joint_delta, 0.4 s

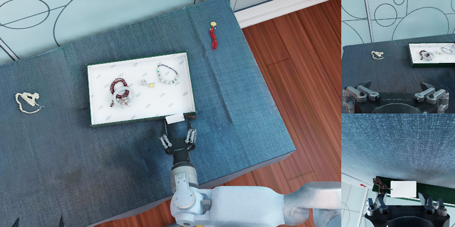R joints -44 71 -44 85 -142 -5 -73, 469 -73 35, 91 -21 -37, 16 98 -15, 69. L joints 107 -78 -73 -136 -15 34 41, 302 339 238, 79 -19 -59, -26 -97 -2, 104. Camera 182 46 1187, 26 -9 -96, -34 -94 0

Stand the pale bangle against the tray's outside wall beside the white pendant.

R489492495529493508482501 L440583587563515458501494
